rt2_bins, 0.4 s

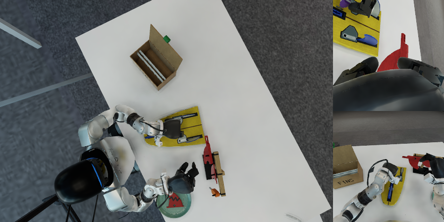R 315 -154 188, 67 47 -58, 69 -9 72, 30, tips -23 62 122, -24 106 122, -53 48 55. L 303 5 80, -6 -13 -99, 76 -65 3, 16, tips 23 69 120, 27 102 117, 58 47 55. Camera 298 64 1049, 2 4 -100, 92 -40 0

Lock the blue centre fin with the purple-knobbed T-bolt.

0 128 128 128 128 128 128 158 128 128 128 128 128 128 128 128 128 128 128 122 128 128 128 255 128 128 128 128 128 128 128 128 128
